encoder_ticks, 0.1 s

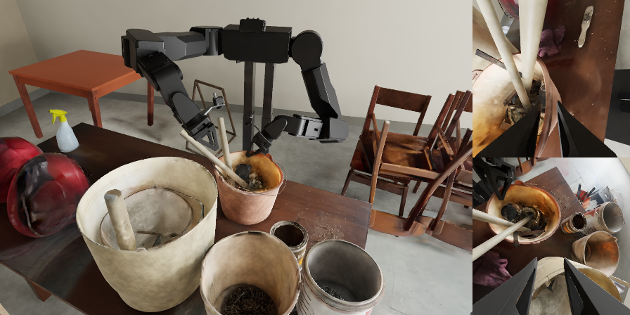R joints -97 19 98 -63 -24 71 -12, 519 -29 338, -9 53 -84, 76 58 29, 43. L joints 6 -24 -27 122 18 -49 -59, 289 38 169, 37 -63 -69, -91 -10 -40, 25. Camera 1219 214 798, -80 -20 -56, -24 97 0
944,2263,3158,1337,1778,2853,1911,43,2119,1776,1746,3434,2250,1486,1382,25

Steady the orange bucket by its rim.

950,2207,3182,1276,1685,2854,2012,43,2124,1783,1744,3430,2249,1485,1383,0
